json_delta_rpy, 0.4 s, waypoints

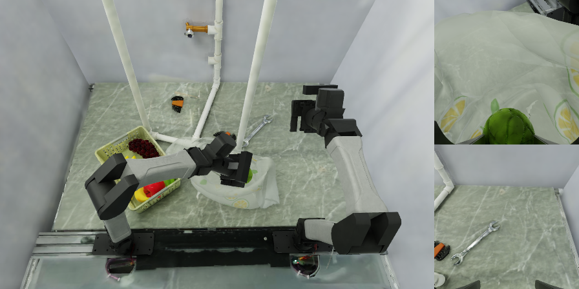R 337 -303 233, 75 1 -66, 2 -100 1, 74. L 217 -95 98, 1 -78 -63, -92 24 -31, 57. Camera -177 18 953, 52 -3 -86, -2 -100 3

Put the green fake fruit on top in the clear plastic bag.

{"right": {"position": {"x": -0.1, "y": 0.0, "z": -0.4}, "rotation": {"roll": 0.0, "pitch": 0.1, "yaw": 0.0}}, "left": {"position": {"x": 7.9, "y": -6.2, "z": -20.0}, "rotation": {"roll": -1.1, "pitch": -0.6, "yaw": -1.0}, "grip": 0.70}}
